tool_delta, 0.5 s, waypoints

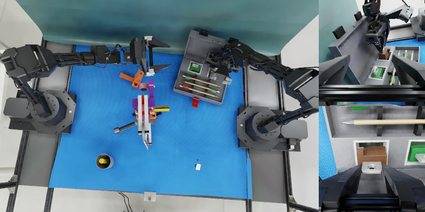R 278 960 426, -3 100 1, -95 -3 30, 30. L 44 820 420, 99 8 8, 6 25 -97, 66. Camera 1047, 1 97 25, 100 -1 0

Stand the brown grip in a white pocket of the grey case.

R502494519502500501470 L501500500500500500501
